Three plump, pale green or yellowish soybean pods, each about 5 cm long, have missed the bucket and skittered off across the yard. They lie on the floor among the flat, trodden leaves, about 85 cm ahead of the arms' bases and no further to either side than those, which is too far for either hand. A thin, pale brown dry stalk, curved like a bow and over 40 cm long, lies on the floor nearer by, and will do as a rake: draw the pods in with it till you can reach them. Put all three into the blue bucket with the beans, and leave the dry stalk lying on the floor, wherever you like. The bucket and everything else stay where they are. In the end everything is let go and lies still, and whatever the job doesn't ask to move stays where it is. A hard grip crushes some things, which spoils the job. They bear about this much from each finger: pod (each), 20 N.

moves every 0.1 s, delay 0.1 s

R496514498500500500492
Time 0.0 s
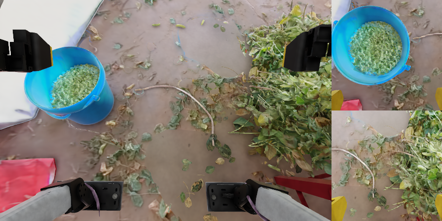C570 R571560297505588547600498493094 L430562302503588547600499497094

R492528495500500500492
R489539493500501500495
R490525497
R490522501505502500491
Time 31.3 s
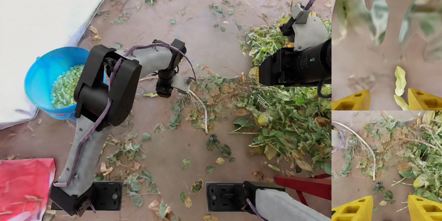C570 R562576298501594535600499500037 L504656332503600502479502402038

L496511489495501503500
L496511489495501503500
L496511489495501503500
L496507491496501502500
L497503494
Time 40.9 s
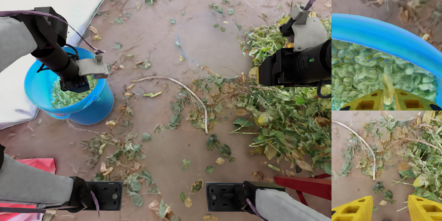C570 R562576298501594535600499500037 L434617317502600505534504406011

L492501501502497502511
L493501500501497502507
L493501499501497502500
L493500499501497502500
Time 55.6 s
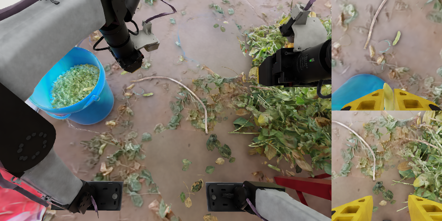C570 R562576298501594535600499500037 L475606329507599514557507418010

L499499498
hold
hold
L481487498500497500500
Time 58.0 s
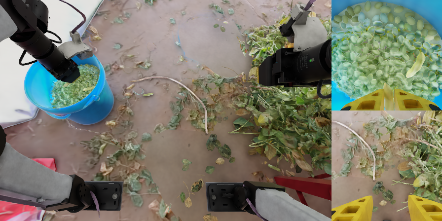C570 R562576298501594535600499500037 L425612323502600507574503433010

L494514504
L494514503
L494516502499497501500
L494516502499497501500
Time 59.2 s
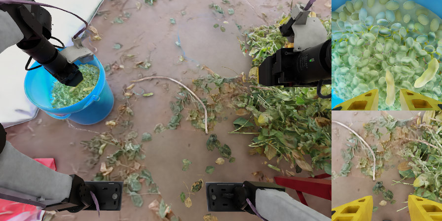C570 R562576298501594535600499500037 L424617323501600507575504434021

L499502500
hold
hold
hold
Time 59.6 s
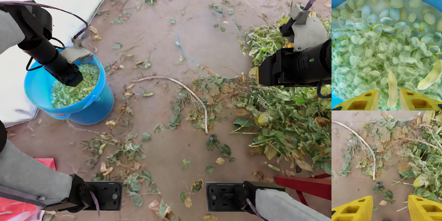C570 R562576298501594535600499500037 L423618324500600507576505436021

L504478500501506500516
L507456501502511500516
L521440504503517500509
L534434504504522499500
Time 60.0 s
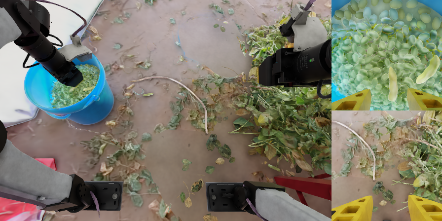C570 R562576298501594535600499500037 L423613325500600508574505433037

L547451498502522499500
L553468494501520499500
L551478493501517498500
L549482497503515498500
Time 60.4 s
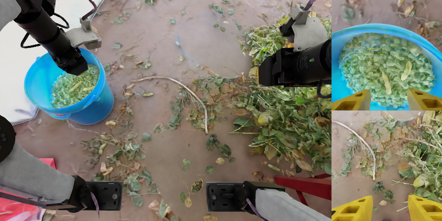C570 R562576298501594535600499500037 L436602327501600509560507420037

L548482501505514498500
L549482503506513498500
L550485505506513498500
L549488507506512497500
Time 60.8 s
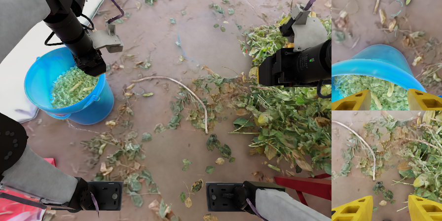C570 R562576298501594535600499500037 L451602326502600509547507412037

L548492508506511497500
L546502509505512498500
L545510510504512498500
L544515510504513498500
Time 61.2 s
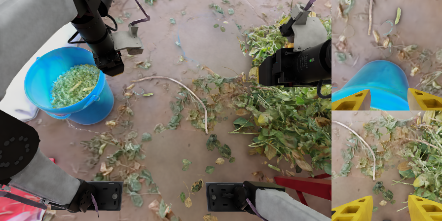C570 R562576298501594535600499500037 L465602326504599511536508407037

L538523510502510499500
L532530509499507499500
L528536507497505500500
L521540505496504501500
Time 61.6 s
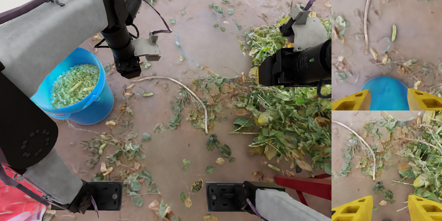C570 R562576298501594535600499500037 L476610328505599510527508404037

L517541504497503501500
L514540504497503501500
L512541505498503501500
L511543505498503501500
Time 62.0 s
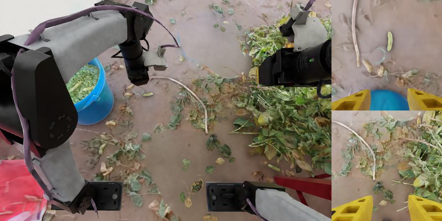C570 R562576298501594535600499500037 L480625329503600504524503403037

L510543504498503501500
L510543504498503500500
L510543504498504500500
L509540503498504500500
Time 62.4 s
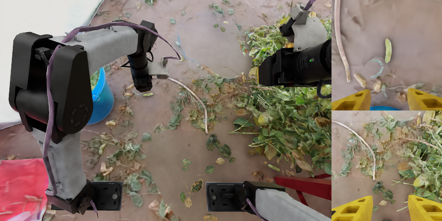C570 R562576298501594535600499500037 L481639330501600499523499403037

L509529502499504500500
L508524501500504499500
L508519501501503499500
L507519501501503499500
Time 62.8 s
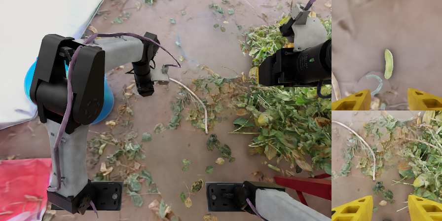C570 R562576298501594535600499500037 L482650330500600497523497403037

L506519500501503499500
L506517499500503499500
L506513499500503499500
L506511500501503499500
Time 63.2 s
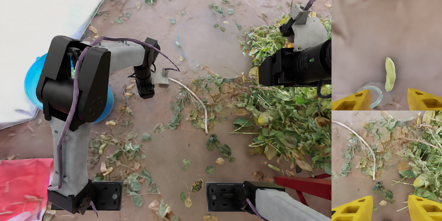C570 R562576298501594535600499500037 L482655330500600498523498403037

L506510499500503499500
L506510499500503499500
L506511498500503499500
L506508498500503499500
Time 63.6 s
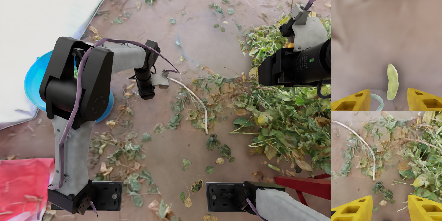C570 R562576298501594535600499500037 L482658331501600499523498403037

L505505498499503500500
L505502498499503500500
L506501498499503500500
L506500499500503499500
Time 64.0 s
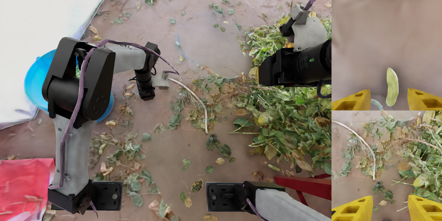C570 R562576298501594535600499500037 L482660330501600498523498403037

L506499499500503499500
L505499499500503499500
L504499500
L502499500
